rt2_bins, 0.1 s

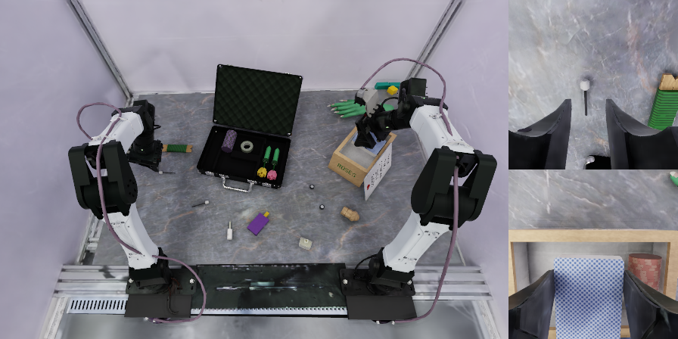R 428 -309 130, 44 49 -75, 76 -65 3, 63. L 369 379 57, 0 34 -94, 100 -2 0, 32. Camera -112 15 859, 49 3 -87, 1 -100 -3

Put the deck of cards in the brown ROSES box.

0 128 127 124 128 129 128 192 128 128 125 128 129 128 167
